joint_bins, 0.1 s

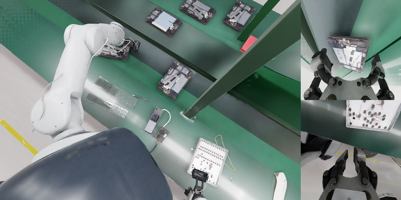R joints 54 -56 -92 -131 23 12 11, 271 -272 122, 13 11 -98, 64 -77 0, 17. L joints -13 -41 89 -53 8 -27 0, 373 660 55, 15 18 -97, -71 -66 -23, 121. Camera 199 14 1029, 14 24 -96, 85 -52 0

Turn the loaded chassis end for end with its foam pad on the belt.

128 128 128 128 128 128 128 37 127 132 127 128 122 129 125 255
